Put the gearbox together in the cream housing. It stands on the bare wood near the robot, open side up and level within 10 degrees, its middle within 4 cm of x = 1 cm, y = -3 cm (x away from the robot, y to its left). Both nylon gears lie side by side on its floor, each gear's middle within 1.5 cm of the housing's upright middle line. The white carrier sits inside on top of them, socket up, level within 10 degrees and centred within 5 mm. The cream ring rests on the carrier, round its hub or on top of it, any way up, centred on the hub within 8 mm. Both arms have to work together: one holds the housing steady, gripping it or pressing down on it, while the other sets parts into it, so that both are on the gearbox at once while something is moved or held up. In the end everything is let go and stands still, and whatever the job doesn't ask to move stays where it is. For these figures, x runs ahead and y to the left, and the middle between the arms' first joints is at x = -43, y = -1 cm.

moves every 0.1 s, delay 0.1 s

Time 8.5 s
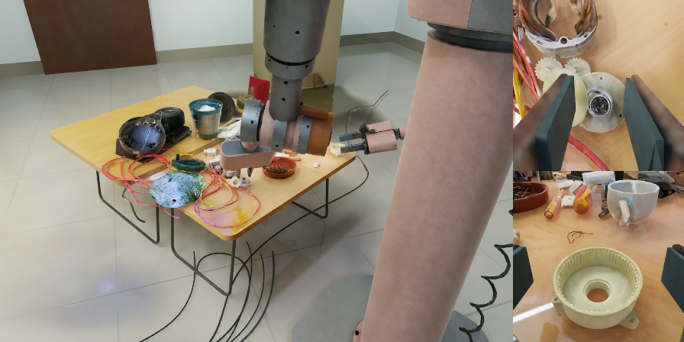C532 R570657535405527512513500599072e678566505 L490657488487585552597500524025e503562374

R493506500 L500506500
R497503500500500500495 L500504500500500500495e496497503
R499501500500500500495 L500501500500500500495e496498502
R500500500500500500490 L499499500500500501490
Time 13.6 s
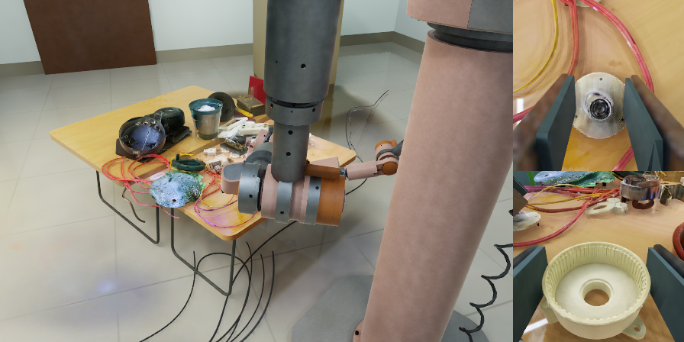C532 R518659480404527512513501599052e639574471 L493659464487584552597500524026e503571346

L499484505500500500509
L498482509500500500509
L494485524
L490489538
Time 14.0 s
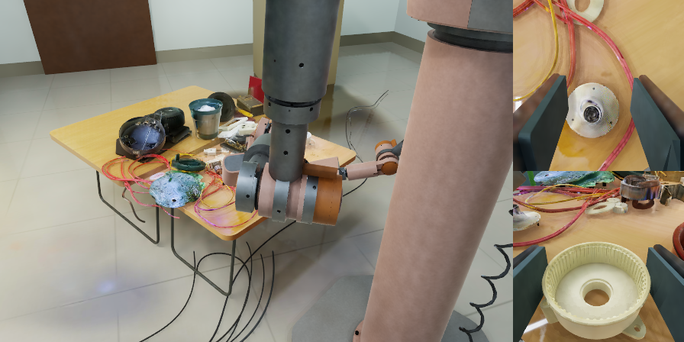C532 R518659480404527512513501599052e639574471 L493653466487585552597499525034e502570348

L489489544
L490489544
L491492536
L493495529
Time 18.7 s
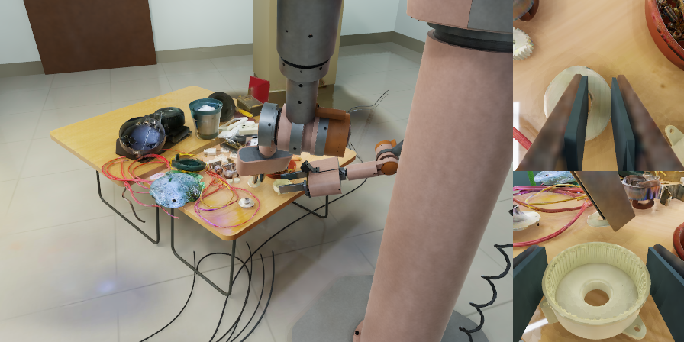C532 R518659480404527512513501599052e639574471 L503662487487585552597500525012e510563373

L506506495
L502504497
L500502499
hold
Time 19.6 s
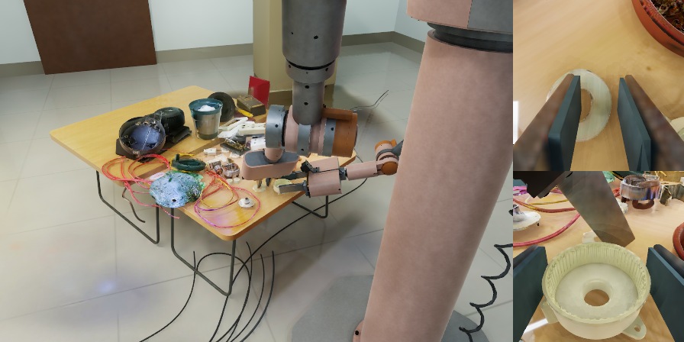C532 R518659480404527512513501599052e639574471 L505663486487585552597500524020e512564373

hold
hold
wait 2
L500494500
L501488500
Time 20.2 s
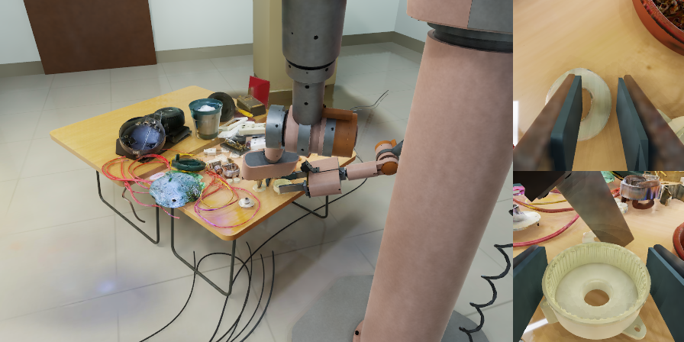C532 R518659480404527512513501599052e639574471 L505663486487585552597500524019e512564373

L499482501501503502540
L497481500500505505540
L490485502500515514535
L485490504500525523514
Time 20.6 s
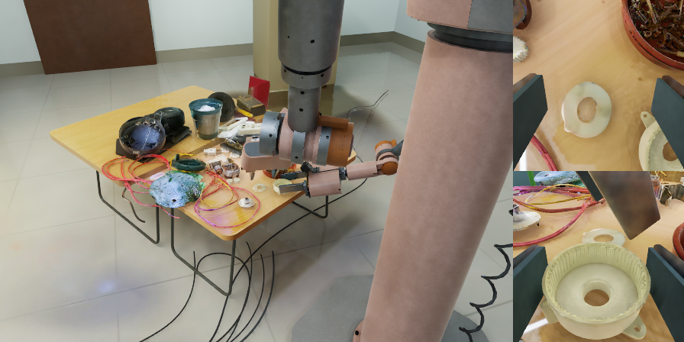C532 R518659480404527512513501599052e639574471 L504656487486583553598506517063e509565370

L480494503499531528500
L479493504499533530500e486500492
L478492505500534532500e488501490
L479493504500533530500
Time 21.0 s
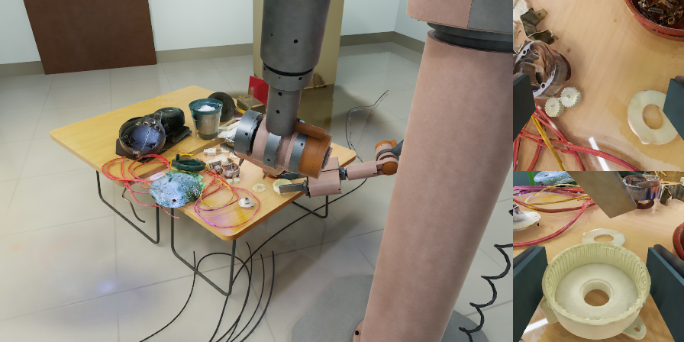C532 R518659480404527512513501599052e639574471 L496652489479576561585546473072e501564368

L480495503499531529500
L479494503499529527500e482497493
L484495503499525523500e490500492
L486496502500519517500
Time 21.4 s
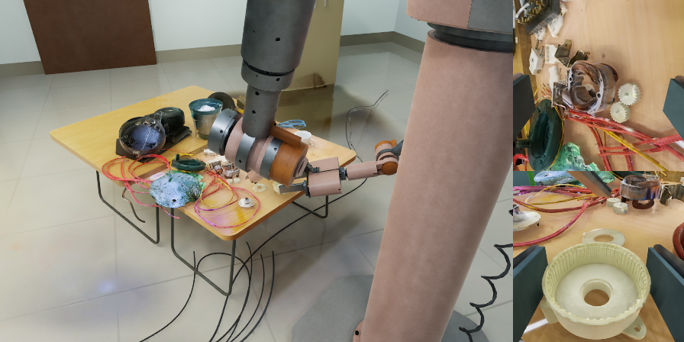C532 R518659480404527512513501599052e639574471 L489650491479568570540572443072e494563365

L490499502500514513500
L493502503500509509500e506503499
L496505504500504504500e516506501
L498508503
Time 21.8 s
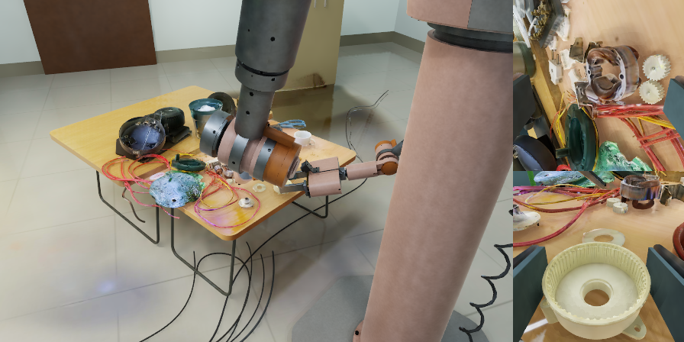C532 R518659480404527512513501599052e639574471 L484650492481565574516576437072e492563364

L499505502
hold
hold
hold
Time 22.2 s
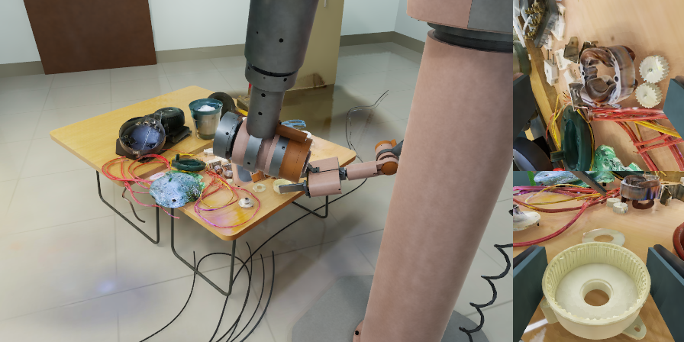C532 R518659480404527512513501599052e639574471 L484651493481565574516576437072e496563365

hold
L500503507
L500505514
L500507517
L500507518
L500508511
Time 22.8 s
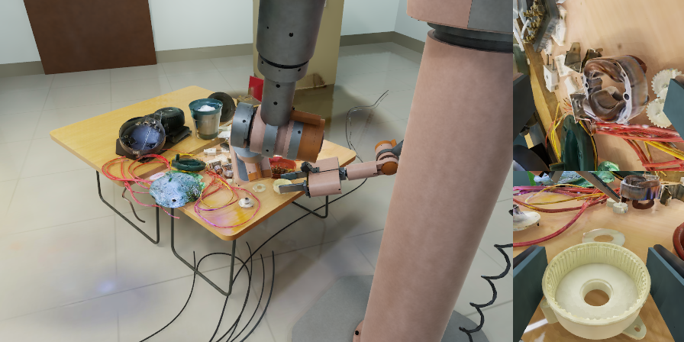C532 R518659480404527512513501599052e639574471 L484654498481565574517576438072e501562372

L501507505
L500507499
L500507495
L505504496
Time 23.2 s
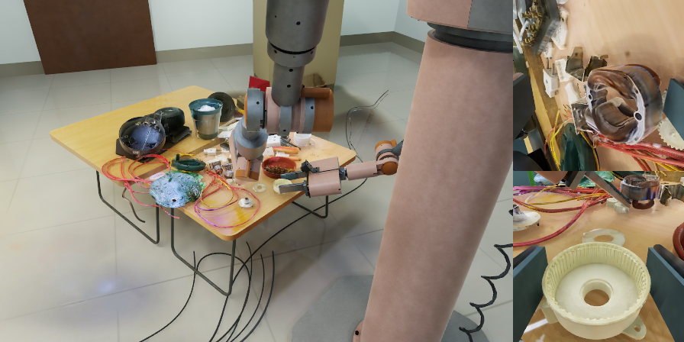C532 R518659480404527512513501599052e639574471 L484655500481564574517577438072e504559378

L510502497
L517502498e502504495
L521503497e502504496
L524502498
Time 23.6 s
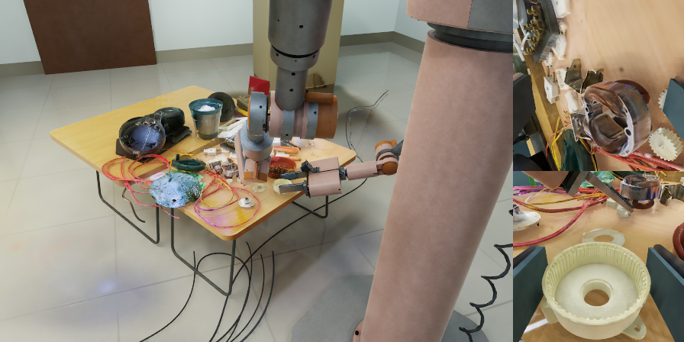C532 R518659480404527512513501599052e639574471 L488655500480564575516577438072e506560377

L522502498
L516502498
L512503497
L505496501
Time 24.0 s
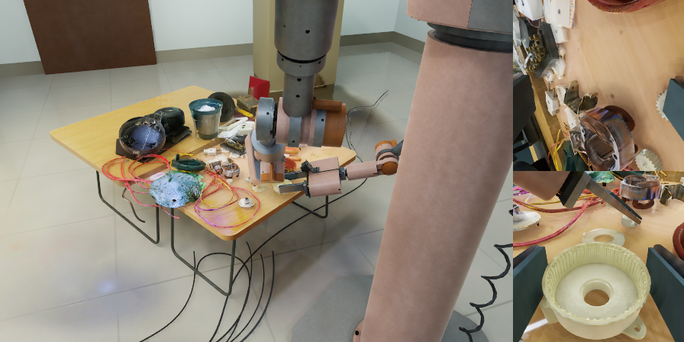C532 R518659480404527512513501599052e639574471 L495655500480564575515577438072e508562375

L501489504e493501497
L495487501e487502491
L491489496
L476490489
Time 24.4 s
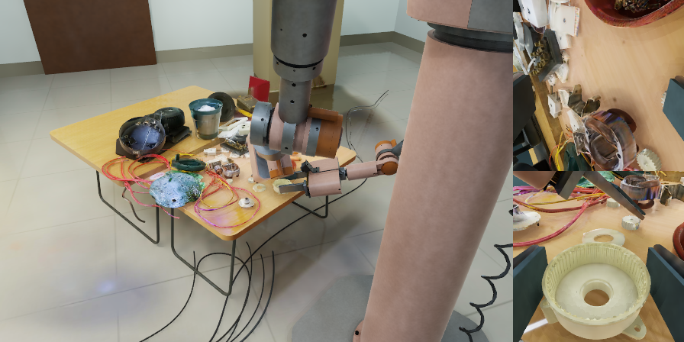C532 R518659480404527512513501599052e639574471 L496653499482565574516576437072e505563372

L467491483
L465496482
L470500485e487503483
L480503491e499503491
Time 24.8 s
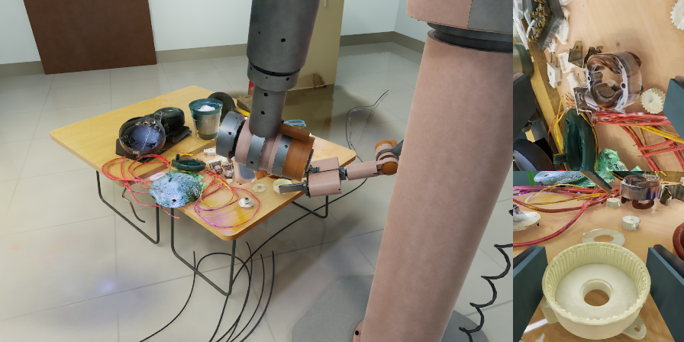C532 R518659480404527512513501599052e639574471 L483650493481565574516576437072e496564365

L487504496
L495504498
L498502499
hold
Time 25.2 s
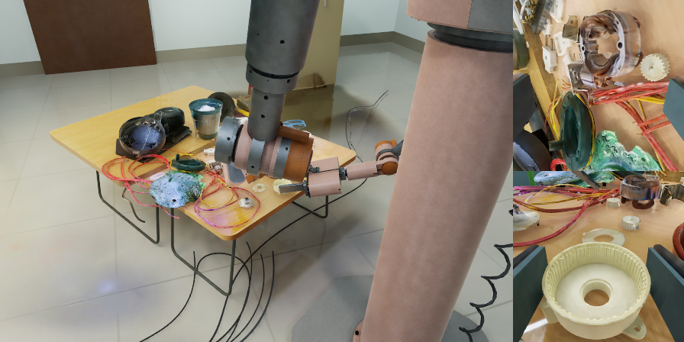C532 R518659480404527512513501599052e639574471 L478651491481565574516576437072e496564363

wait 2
L500503507
L500505514
L502507516
L500508516
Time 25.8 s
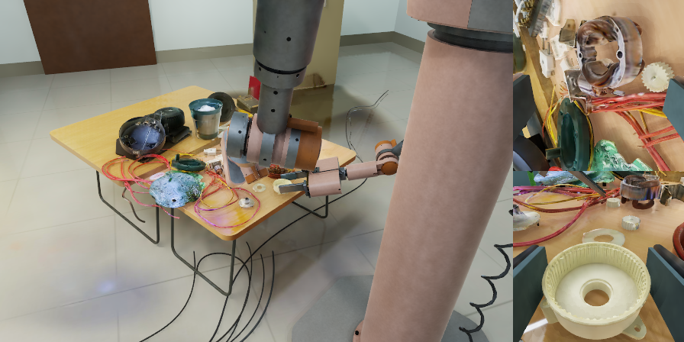C532 R518659480404527512513501599052e639574471 L478653494481565574516576437072e500563368

L501508511
L502508505e511492517
L501507499e500496507
L500507496
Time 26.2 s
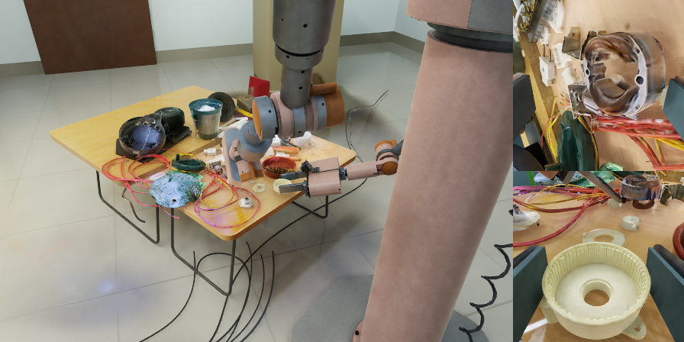C532 R518659480404527512513501599052e639574471 L479655499481565574518576437072e508561377

L504505495
L509503495
L515503494
L518503493e500509485
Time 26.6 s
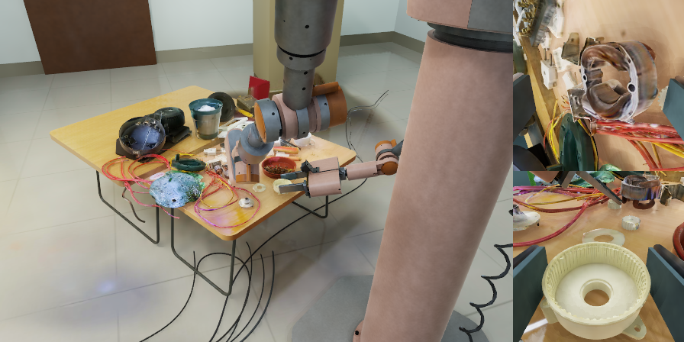C532 R518659480404527512513501599052e639574471 L481655498480564575515577438072e508561375

L515502494e492506487
L513503495
L505496500
L501489503
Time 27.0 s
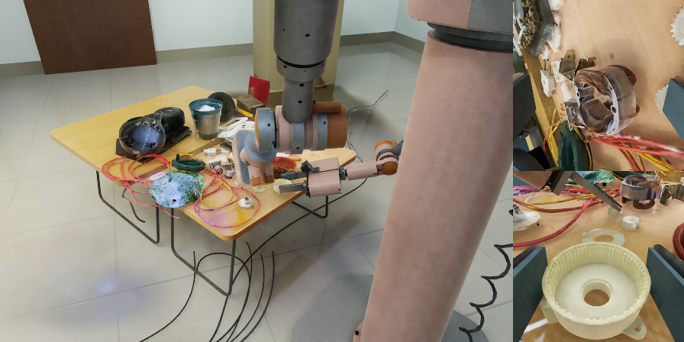C532 R518659480404527512513501599052e639574471 L486655497481564575516577438072e507563371

L500487501500500499495
L502489497500500500495e481501489
L503493497500495495493
L504496498501490489493
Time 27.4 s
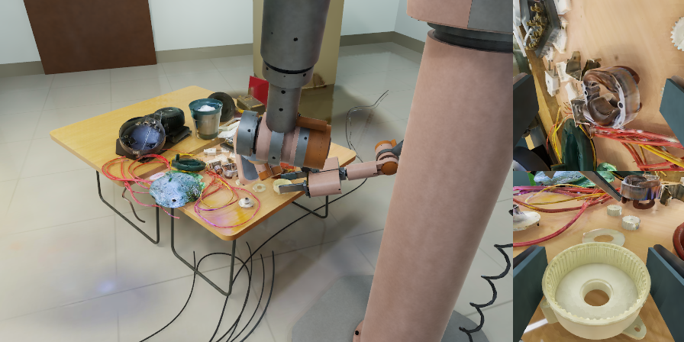C532 R518659480404527512513501599052e639574471 L487652496481565573519576438066e502564368

L506499499502480479493
L508501500502473472493
L511502500502469467493
L513501501503467465493
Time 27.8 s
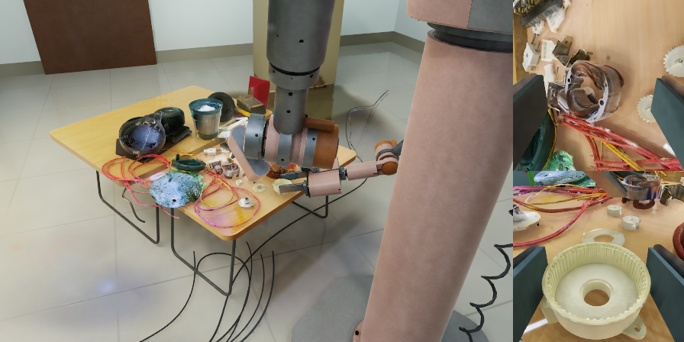C532 R518659480404527512513501599052e639574471 L488652494480570569559564452057e506565368

L512501500503467465493
L512501500502468466493e509498507
L509501501502472471493e501497507
L507501501502478477493
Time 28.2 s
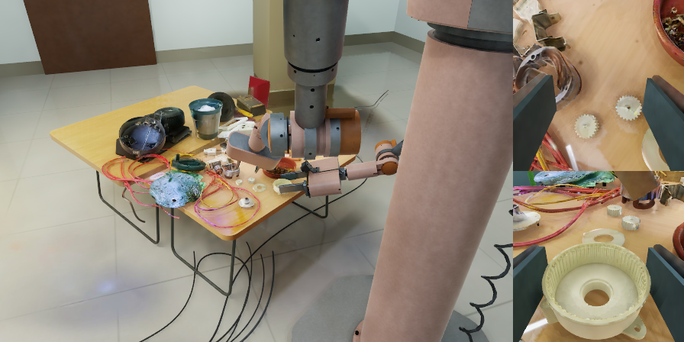C532 R518659480404527512513501599052e639574471 L494653494486577563598520498046e513565371

L505501501501483482493
L505502500501486485493
L503507501501493493493
L501512500500499499493
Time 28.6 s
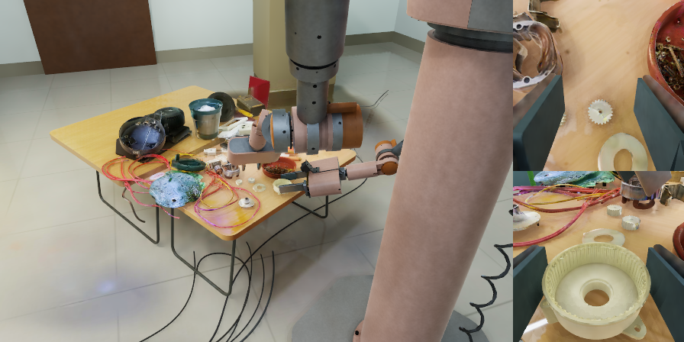C532 R518659480404527512513501599052e639574471 L496655494489578561598499518036e513564373

L499512499499501501495
L499509500
L499504500
hold
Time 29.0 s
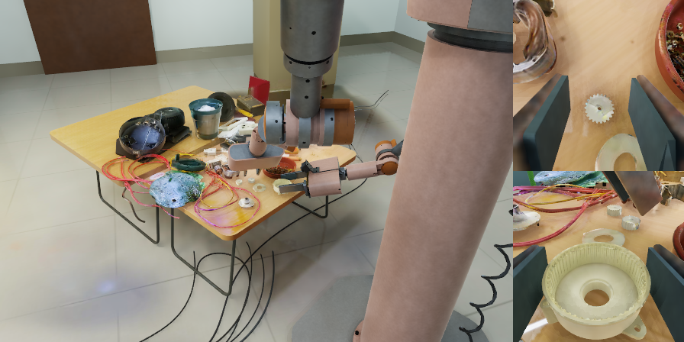C532 R518659480404527512513501599052e639574471 L496659494489579561598500518032e511562375

hold
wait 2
L500505502
L499509504
L498511502
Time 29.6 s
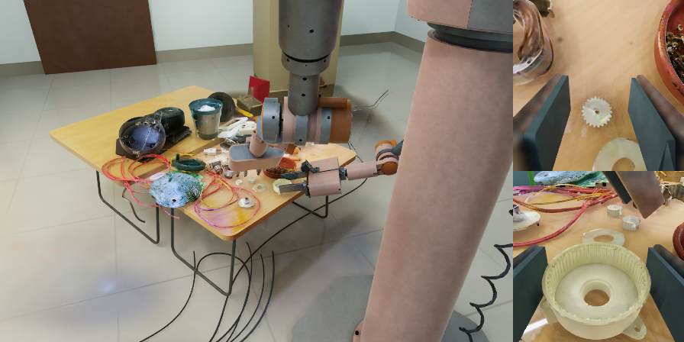C532 R518659480404527512513501599052e639574471 L496660495489578561598499519032e510561377

L499511500
L500509497
L499506495
L500503496500500500495
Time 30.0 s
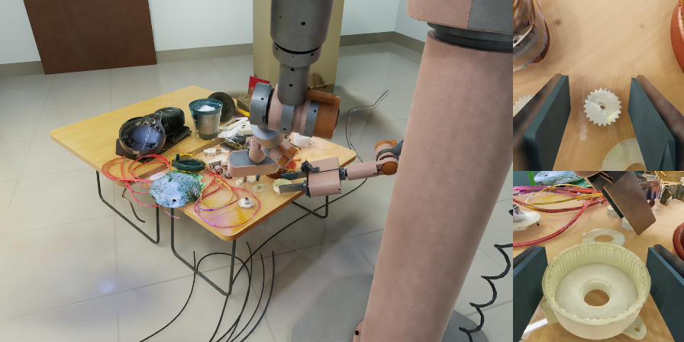C532 R518659480404527512513501599052e639574471 L495664494489579561598500518032e507558381

L500501499500500500495
L500500500500500500492
L500500500500500500492
L500500500500500500492
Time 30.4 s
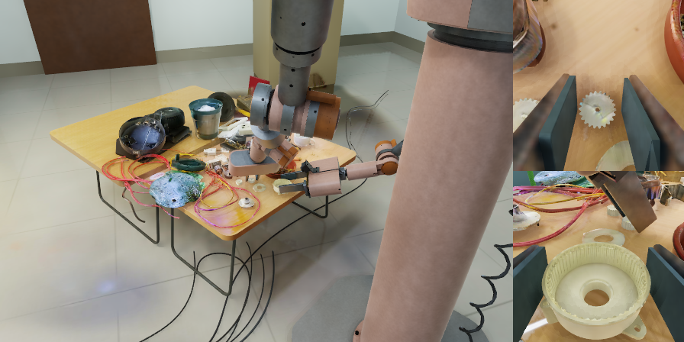C532 R518659480404527512513501599052e639574471 L496663495489578561598500517023e507558380

L500500500500500500492
L500500500500500500492
L500500500500500500492
L500500500500500500495
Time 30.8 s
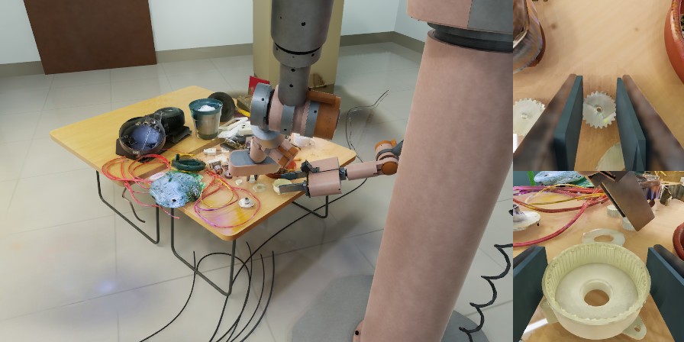C532 R518659480404527512513501599052e639574471 L496663495489578561598500517017e507558380

L500500500500500500495
L500500500500500500506
hold
hold
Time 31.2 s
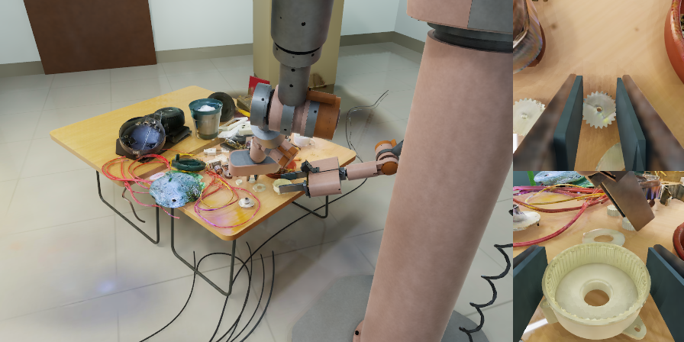C532 R518659480404527512513501599052e639574471 L496663495489578561598500517017e507558380

hold
L500494500
L500488500
L505481498501502499500
L508477496500504500500
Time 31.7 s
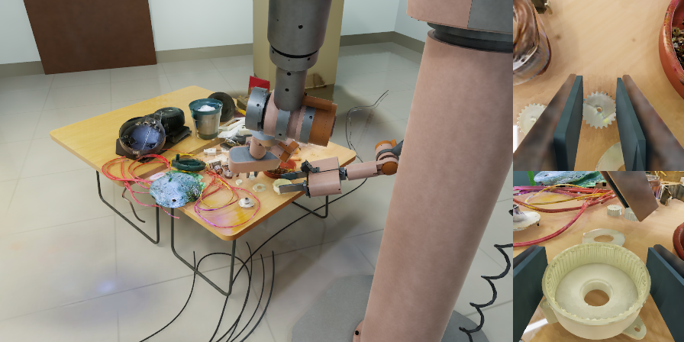C532 R518659480404527512513501599052e639574471 L496660495490578562599500517017e504560377

L523478490500513500500
L537480484500522500500e480508470
L541482481500523499500e483506474
L541482481500520497500
